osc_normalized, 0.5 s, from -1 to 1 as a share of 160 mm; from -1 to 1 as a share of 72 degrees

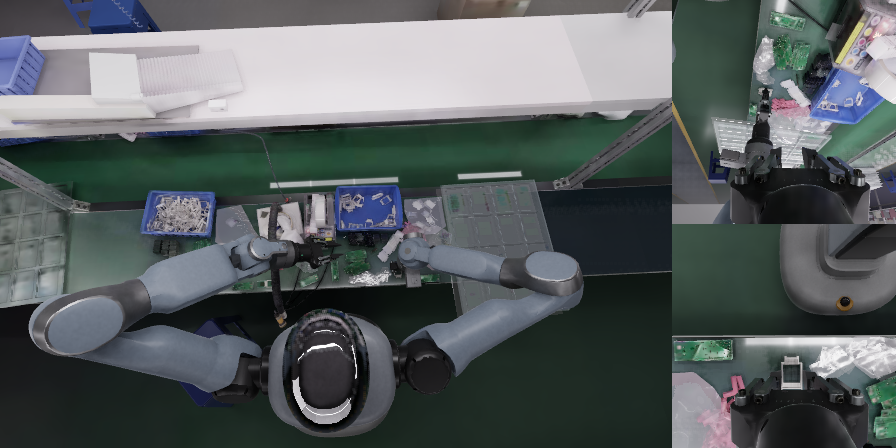R 286 -257 14, 0 0 -100, -1 100 0, 27. L 309 -37 299, 18 -74 -64, 97 23 0, 27. Camera 66 -18 1287, 31 -1 -95, -5 -100 0

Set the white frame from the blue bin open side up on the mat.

[-0.001, -0.001, -0.012, 0.001, 0.000, -0.005, 0.24, 0.000, 0.000, 0.000, 0.000, 0.000, 0.000, 0.48]
